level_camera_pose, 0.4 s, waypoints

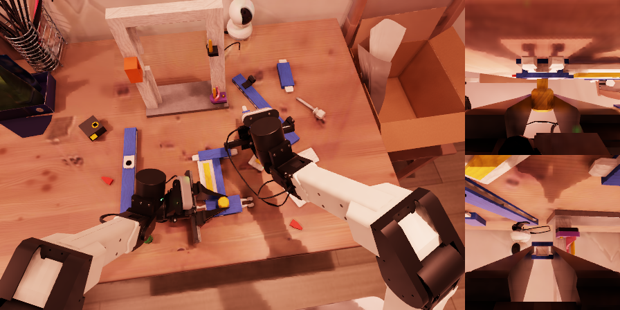R 49 666 384, -24 53 81, -96 0 -28, 19. L -20 709 185, 93 34 17, -18 0 98, 26. Camera 752, 0 91 40, 100 0 0
R512667346476553581404500472019 L495677296593534517482500598026

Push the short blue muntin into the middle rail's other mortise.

R510655337477555581403498475000 L493681297590539520478502598000
